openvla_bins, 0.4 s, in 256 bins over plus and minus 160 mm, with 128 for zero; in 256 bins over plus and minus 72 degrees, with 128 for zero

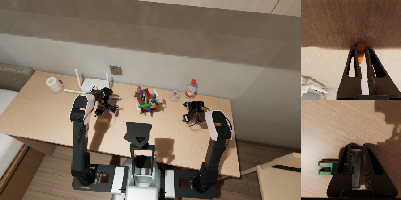R 265 116 1100, -11 8 99, 96 -25 13, 14. L -355 86 1108, -34 45 83, -23 81 -53, 10. Camera 989, 2 -56 -83

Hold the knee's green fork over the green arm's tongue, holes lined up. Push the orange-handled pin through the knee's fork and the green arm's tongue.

128 123 121 128 128 128 0 129 123 121 128 128 128 0
